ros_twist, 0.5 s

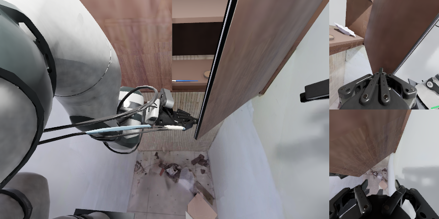R 312 -355 1769, 47 0 -88, 1 -100 0, 89. L 385 -111 1537, 6 -95 -29, -89 -19 42, 0. Camera 61 -20 2045, 60 7 -80, 7 -100 -4

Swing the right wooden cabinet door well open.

right_twist: {linear: {x: 0.000, y: 0.000, z: 0.000}, angular: {x: 0.00, y: 0.00, z: 0.00}}
right_gripper: {position: 0.089}
left_twist: {linear: {x: -0.077, y: -0.079, z: 0.019}, angular: {x: 0.16, y: 0.08, z: -0.27}}
left_gripper: {position: 0.000}
